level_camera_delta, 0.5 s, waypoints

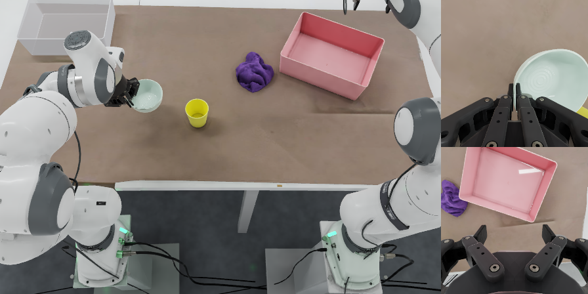R 434 761 820, 1 100 6, 99 0 -13, 88. L -290 1018 669, 15 98 12, 82 -19 54, 6. Camera 1121, 1 89 45, 100 -1 0

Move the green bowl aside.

L511532538499467499494
